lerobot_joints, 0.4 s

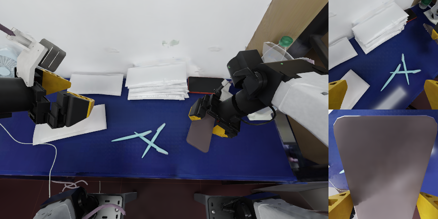R joints 9 82 59 -63 -25 32, 237 -117 112, 0 44 -90, -37 -84 -41, 74. L joints 19 65 73 -75 41 43, 243 199 263, 50 -52 -70, -59 -79 16, 94. Camera 63 0 544, 45 1 -89, 2 -100 -1
{"right_j1.pos": 9.5, "right_j2.pos": 82.5, "right_j3.pos": 59.5, "right_j4.pos": -62.7, "right_j5.pos": -25.1, "right_j6.pos": 32.3, "right_grip.pos": 78, "left_j1.pos": 18.7, "left_j2.pos": 64.8, "left_j3.pos": 72.9, "left_j4.pos": -75.1, "left_j5.pos": 40.9, "left_j6.pos": 43.5, "left_grip.pos": 100}

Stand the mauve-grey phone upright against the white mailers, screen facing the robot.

{"right_j1.pos": 8.9, "right_j2.pos": 80.6, "right_j3.pos": 62.8, "right_j4.pos": -62.0, "right_j5.pos": -45.2, "right_j6.pos": 21.0, "right_grip.pos": 35, "left_j1.pos": 17.4, "left_j2.pos": 65.3, "left_j3.pos": 67.1, "left_j4.pos": -75.6, "left_j5.pos": 57.8, "left_j6.pos": 64.9, "left_grip.pos": 100}
